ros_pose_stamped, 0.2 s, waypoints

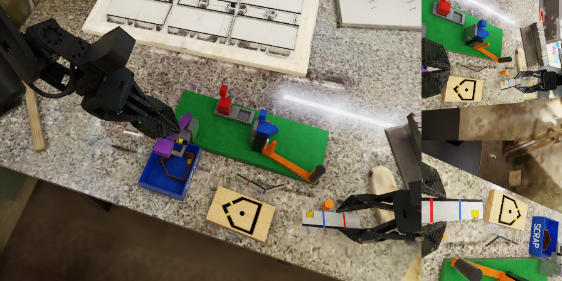R 387 -193 79, -13 69 -71, 99 17 -1, 36. L 416 185 256, 5 -70 -71, -100 -6 -1, 0. Camera 168 42 796, 41 12 -90, 27 -96 0
right_pose: {position: {x: 0.3866, y: -0.1926, z: 0.0788}, orientation: {x: -0.598, y: -0.706, z: -0.239, w: 0.294}}
right_gripper: {position: 0.0357}
left_pose: {position: {x: 0.4156, y: 0.1850, z: 0.2563}, orientation: {x: 0.672, y: -0.636, z: 0.279, w: 0.256}}
left_gripper: {position: 0.0000}

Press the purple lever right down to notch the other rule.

right_pose: {position: {x: 0.3938, y: -0.1237, z: 0.0938}, orientation: {x: -0.607, y: -0.696, z: -0.250, w: 0.290}}
right_gripper: {position: 0.0000}
left_pose: {position: {x: 0.4046, y: 0.2120, z: 0.2430}, orientation: {x: 0.680, y: -0.615, z: 0.298, w: 0.264}}
